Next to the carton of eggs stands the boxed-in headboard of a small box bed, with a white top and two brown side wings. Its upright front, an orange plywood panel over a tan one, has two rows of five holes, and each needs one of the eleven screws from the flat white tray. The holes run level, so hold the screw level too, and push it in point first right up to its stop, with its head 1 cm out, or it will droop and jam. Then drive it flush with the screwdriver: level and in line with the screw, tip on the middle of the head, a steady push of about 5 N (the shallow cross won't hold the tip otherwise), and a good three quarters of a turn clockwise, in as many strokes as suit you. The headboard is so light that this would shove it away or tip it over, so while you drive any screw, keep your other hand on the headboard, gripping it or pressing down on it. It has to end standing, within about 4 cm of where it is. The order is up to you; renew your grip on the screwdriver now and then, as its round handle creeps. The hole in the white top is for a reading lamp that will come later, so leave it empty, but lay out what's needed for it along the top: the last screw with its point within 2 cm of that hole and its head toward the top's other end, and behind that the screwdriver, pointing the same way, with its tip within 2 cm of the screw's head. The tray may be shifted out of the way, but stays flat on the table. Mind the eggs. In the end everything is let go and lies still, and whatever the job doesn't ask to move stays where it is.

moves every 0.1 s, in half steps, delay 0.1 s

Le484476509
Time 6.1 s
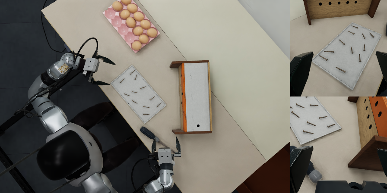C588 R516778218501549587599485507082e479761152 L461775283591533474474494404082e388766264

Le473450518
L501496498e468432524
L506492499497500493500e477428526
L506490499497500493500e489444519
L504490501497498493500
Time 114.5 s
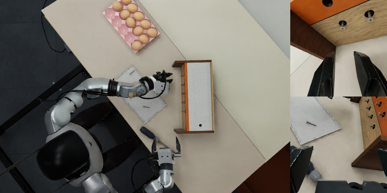C588 R516778218501549587599485507082e479761152 L523790283582546533508549413023e442764269

L435506506479474495500
L445508506481478496500
L445500506482478495500
L433506509479472495500
L443508505482478495500
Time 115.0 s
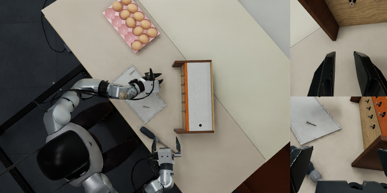C588 R516778218501549587599485507082e479761152 L511792283577548541525537410023e434770269

L443502509482476495500
L431506508479472495500
L442508506482478497500
L443504505483478496500
L432510504481474496500
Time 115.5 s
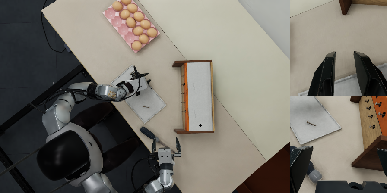C588 R516778218501549587599485507082e479761152 L499794284571552548542523412023e425776265

L441512501482480497500
L447506502483480496500
L447508502483480496500
L443514502482480497500
L461506500490488498500
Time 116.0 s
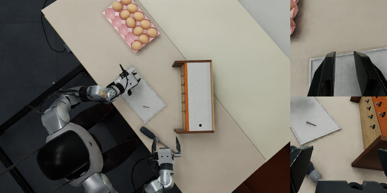C588 R516778218501549587599485507082e479761152 L487796285564556552557511419023e417780260

L467506499491490499500
L468510497490490500500
L469512496490490500500
L473510496492492502500
L475510495492494502500
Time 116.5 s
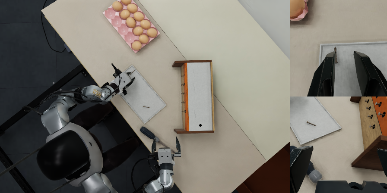C588 R516778218501549587599485507082e479761152 L481796285561558554564505423023e413781257

L475510495492496502500
L475510495492496502500
L477510494493494500500
L482510495494496501500
L489508495
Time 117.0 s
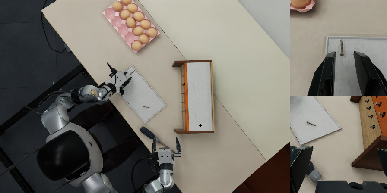C588 R516778218501549587599485507082e479761152 L477797285559560554568501426023e411782256

L492506494
L492508494
L492508494
L492508494
L496504495
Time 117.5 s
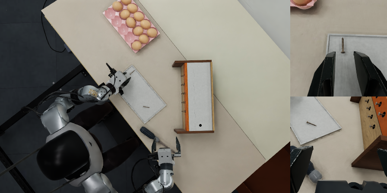C588 R516778218501549587599485507082e479761152 L476797285558561554568500427023e410782255

L497502498
hold
hold
hold
hold
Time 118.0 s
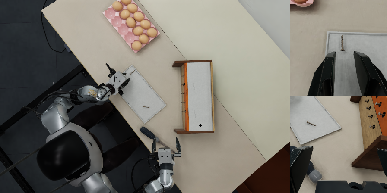C588 R516778218501549587599485507082e479761152 L476797285558561554568500427023e410782255

L505508506502500501492
L509512511502500501492
L513514514
L513512514
L511512512
L511510512
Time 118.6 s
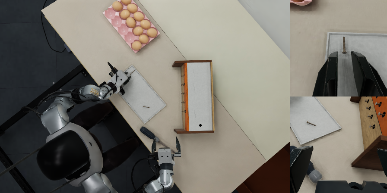C588 R516778218501549587599485507082e479761152 L477800287557562554568501427017e410782256

L510508510
L508508506
L505508503
L503504502
hold
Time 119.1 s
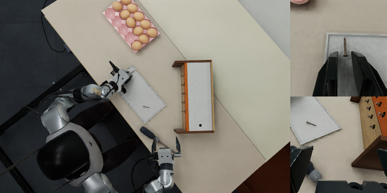C588 R516778218501549587599485507082e479761152 L478802288557562554568501427017e411781256

hold
hold
L501500503500500500484
L501500503500500500484
hold
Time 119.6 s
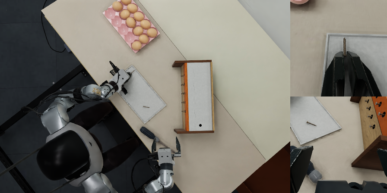C588 R516778218501549587599485507082e479761152 L478802288558561554568501427005e411781257

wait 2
L516478499503508499496
L532456496503514499496
L555450492506524499496
L567460488506530499496
L558478489504528501496
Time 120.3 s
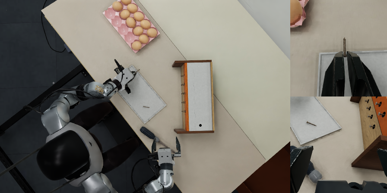C588 R516778218501549587599485507082e479761152 L486795288564558551561503421005e417779261

L561484486503530502496
L567480488506532502496
L563478490507530500496
L562480492507528500496
L567474491506530499496
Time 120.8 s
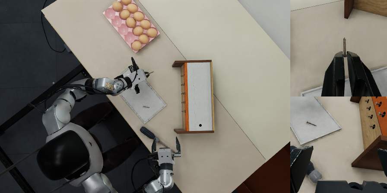C588 R516778218501549587599485507082e479761152 L500790286574556537541506409005e426773268

L563474493506526499496
L562478494507526500496
L562476494508526498496
L558474497507526497496
L540484498504518498496
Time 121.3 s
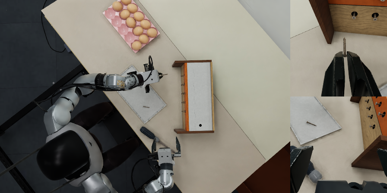C588 R516778218501549587599485507082e479761152 L514784284581554522520510403005e435765272

L533486501504514498496
L532482500504512498496
L532478500505510496496
L528480498502510497496
L524482497502508497496
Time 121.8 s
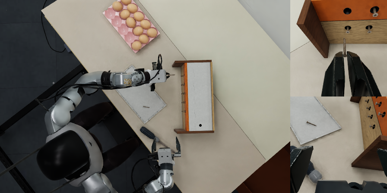C588 R516778218501549587599485507082e479761152 L521782284583554515509513401005e440760273

L523482499502508497496
L521482498502508497496
L523480499503508495496
L521480498502506494496
L516482499501504496496
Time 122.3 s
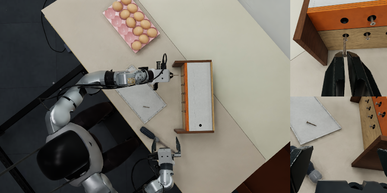C588 R516778218501549587599485507082e479761152 L524781284583554511504514401005e443757273

L511482498
L508484498
L507484497
L507484497
L507482497
L507484497
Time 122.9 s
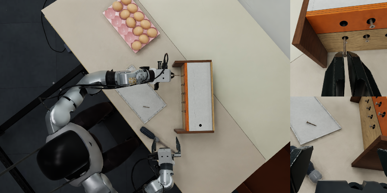C588 R516778218501549587599485507082e479761152 L525781283584554510502514401005e444757273

L506488499
L503494499
hold
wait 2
L510500500500496500496
L520498502500494500496
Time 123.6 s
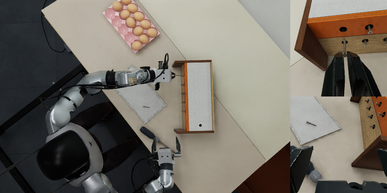C588 R516778218501549587599485507082e479761152 L526779283584553509502514401005e445756273

L525500505502494501496
L522504510502494501496
L515508506
L513506502
L513504502
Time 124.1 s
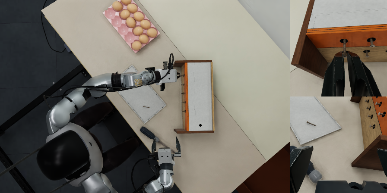C588 R516778218501549587599485507082e479761152 L531779283584552512506514401005e450754269

L515502503
L513502502
L512502501
L509500501
L506500502
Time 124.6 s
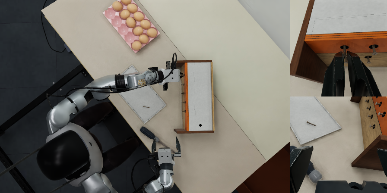C588 R516778218501549587599485507082e479761152 L534779284584553512506513401005e453751267

hold
hold
hold
hold
hold
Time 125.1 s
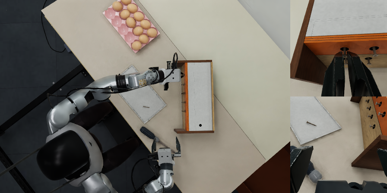C588 R516778218501549587599485507082e479761152 L535779284584553512506513401005e453751267

hold
R501508488495488489460 L499500497500502500520
R502516480490478479460 L501500498500500500520
R504524469489470470460 L501500498500500500514
R503528468487468469470
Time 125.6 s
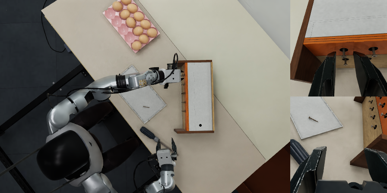C588 R516779217498551586596478516042e479760151 L535779283584552512505514401023e453751267

R503528468487468469483 L493500500
R503528468486468468495 L488500499
R503526468486468468500 L475500497
R503526468486466468500 L464500499
R503524471489468470500 L446486494499508494500
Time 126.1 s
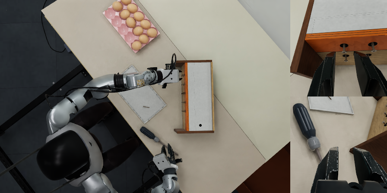C588 R517785210491560579582459540019e480759152 L532779284584553512505515401023e450753269

R503522471489470473500 L433474488501516488500
R502518477490478479500 L443472485499516487500
R502516477491480482500 L444466478499518484500
R502516477491480482500e511484498 L437466483499520484500
R503518478490478479500e514482497 L428466489500520483500
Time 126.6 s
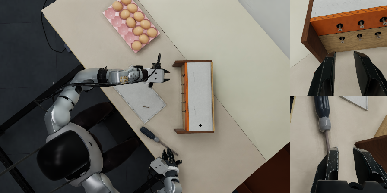C588 R518789205488567573564449558019e482759153 L518776283588547505497516401023e435759277

R501526481493482483500 L430458481499522480500
R499534487494486488500 L429456483500522478500
R501536488495490489500 L430456485500520478500
R498526492496494495500 L429456487500520478500
R499514494 L428454489500520478500
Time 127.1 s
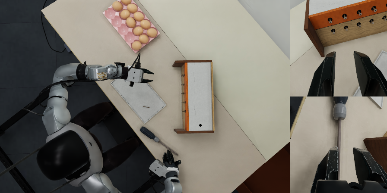C588 R518794201488572568550445567019e484758154 L502770280592537490483517403023e416759281

R499504497 L428454492500520478500
L428452492500520478500
L431454494502518480500
L439456497502516480500
L454460500503512482500
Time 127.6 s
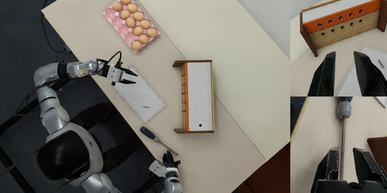C588 R518795201488573567550446568019e484758154 L485764277593526476470519406023e399756279

L462466503503508485500
L468474504504506491500
L471482504503504492500
L475484505502504494500
L478488504502502494500
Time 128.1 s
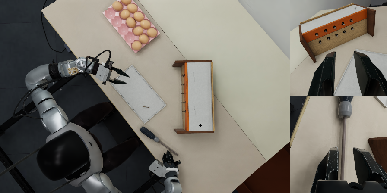C588 R518795201488573567550446568019e484758154 L478759276593518468465523409023e392754276

L479490505501502496500
L481492506501502496500
L481492506
L483496507499500497500
L489498509
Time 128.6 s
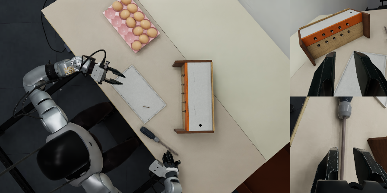C588 R518795201488573567550446568019e484758154 L474757275592515465462525411023e390754274

L494498508
L495502511
L496502509
L496502509
L495502507
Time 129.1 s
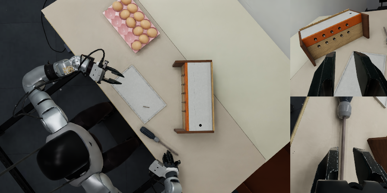C588 R518795201488573567550446568019e484758154 L474757276592514464462525411023e389754274

L497500505
hold
hold
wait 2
R498510510
R494520520
